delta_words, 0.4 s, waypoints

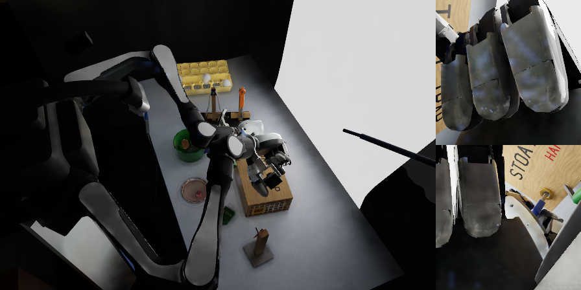R 161 798 472, 16 91 -38, -55 -24 -80, 89, tips 28 131 69, 32 15 79, 22 72 5, 35 72 -11, 51 70 -24. L 81 887 677, 0 100 1, 99 0 16, 11, tips 38 -89 69, 36 -51 70, 19 -71 12, 34 -70 -2, 41 -78 -26. Camera 1023, 0 80 60, 100 0 0

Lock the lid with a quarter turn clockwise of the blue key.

R right 0 tipaway 0 open 5t500499500i500501500r500500500 L left 1 away 2 cw 19 close 11t500500500
